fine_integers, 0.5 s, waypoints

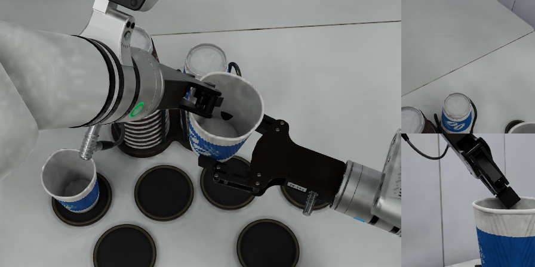R 385 10 246, 47 88 0, 88 -47 0, 59. L 405 38 329, 47 -38 -79, -57 -82 5, 17. Camera 110 57 782, 47 -4 -88, -8 -100 0
38476,953,24641,-15611,-9389,-15585,5869,40463,3756,32902,26457,-8085,8676,1698

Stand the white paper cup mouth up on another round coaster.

38404,1049,24557,-15617,-9370,-15583,5498,40456,3786,32619,26424,-8091,8702,56
